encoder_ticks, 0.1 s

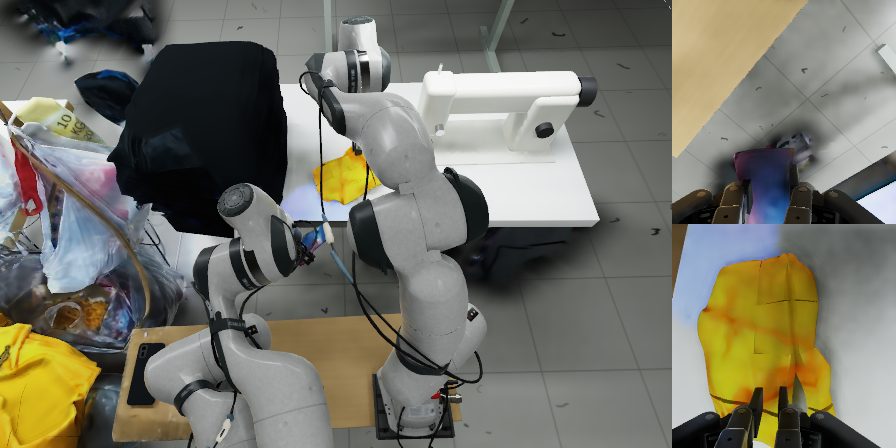R joints 40 16 -32 -94 9 96 -100, 565 -98 836, -19 -2 -98, 94 29 -19, 18. L joints 23 -79 -42 -165 -56 95 -122, 260 51 806, 15 -24 -96, 71 70 -7, 31. Camera -149 -38 1696, 48 1 -88, -2 -100 -2
2505,2230,1687,982,2149,3141,905,18,2312,1152,1574,176,1407,3127,656,31

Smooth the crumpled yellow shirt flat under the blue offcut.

2505,2226,1685,975,2145,3148,900,18,2312,1152,1574,176,1407,3127,656,0
